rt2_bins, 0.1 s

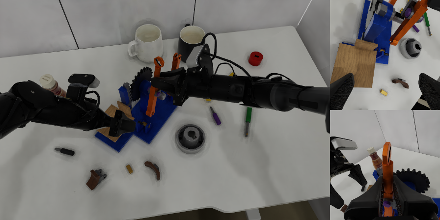R 400 0 186, 36 91 -19, 86 -40 -32, 14. L 323 110 135, 20 -58 -79, -47 -76 44, 100. Camera 24 15 687, 50 -4 -86, -8 -100 0

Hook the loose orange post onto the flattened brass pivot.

0 129 128 126 128 128 128 255 128 128 128 128 128 128 0
